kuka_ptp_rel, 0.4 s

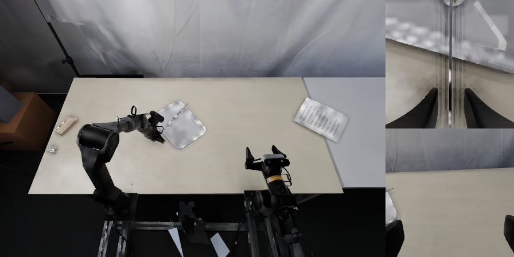R joints 6 2 -1 2 21 0, 176 -279 190, 96 10 -25, 10 -99 -4, 98. L joints -16 107 -50 -17 26 34, 325 177 22, 20 -16 -97, -61 -80 1, 23. Camera -162 -14 930, 51 1 -86, 1 -100 0

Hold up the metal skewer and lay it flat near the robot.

L: PTP_REL {A1 0.04, A2 0.00, A3 0.06, A4 -0.02, A5 -0.07, A6 0.05}
L: GRIP(22.0)
